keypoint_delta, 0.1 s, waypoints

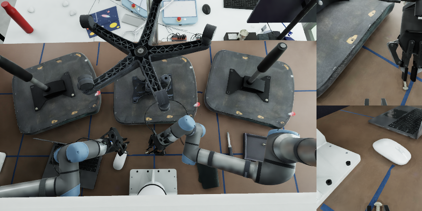R -54 1099 98, -64 67 -38, -51 0 86, 21. L -178 1006 139, 49 84 25, 54 -6 -84, 21. Camera 1131, 0 95 32, 100 0 0

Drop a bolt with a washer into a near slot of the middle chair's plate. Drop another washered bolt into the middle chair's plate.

R530460510498500504502500496 L539562419519478525525474519
